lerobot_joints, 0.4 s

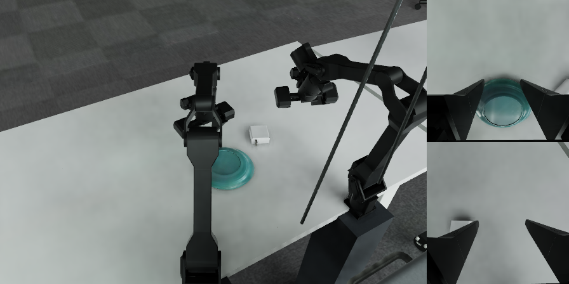R joints 0 82 59 -40 11 19, 339 -281 117, 45 -19 -87, -37 -93 1, 83. L joints -29 133 120 -74 -3 -34, 407 30 62, 7 2 -100, 9 -100 -2, 66. Camera -359 420 871, 63 -35 -70, -48 -88 0
{"right_j1.pos": 0.2, "right_j2.pos": 81.7, "right_j3.pos": 58.7, "right_j4.pos": -39.7, "right_j5.pos": 10.9, "right_j6.pos": 19.0, "right_grip.pos": 97, "left_j1.pos": -29.4, "left_j2.pos": 132.8, "left_j3.pos": 119.6, "left_j4.pos": -73.9, "left_j5.pos": -3.0, "left_j6.pos": -34.4, "left_grip.pos": 76}

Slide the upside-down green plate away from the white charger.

{"right_j1.pos": -3.4, "right_j2.pos": 86.7, "right_j3.pos": 65.4, "right_j4.pos": -43.9, "right_j5.pos": 9.8, "right_j6.pos": 19.6, "right_grip.pos": 98, "left_j1.pos": -29.1, "left_j2.pos": 135.0, "left_j3.pos": 123.4, "left_j4.pos": -76.5, "left_j5.pos": -2.3, "left_j6.pos": -34.8, "left_grip.pos": 76}
